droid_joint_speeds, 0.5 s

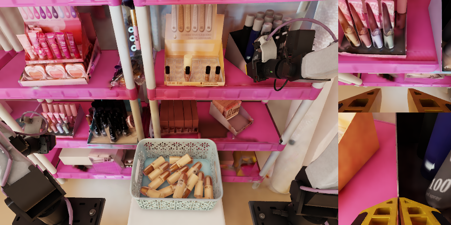R joints -5 95 50 13 -28 -16, 450 -253 334, 79 40 -47, 45 -89 0, 2. L joints 50 130 36 41 36 38, 304 504 105, 76 0 -65, 0 -100 0, 26. Camera -168 -4 740, 70 4 -71, 3 -100 -3

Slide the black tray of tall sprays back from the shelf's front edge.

[0.30, -0.20, -0.22, 0.11, 0.68, 0.39, 1.00, 0.00, 0.00, 0.00, 0.00, 0.00, 0.00, 0.73]
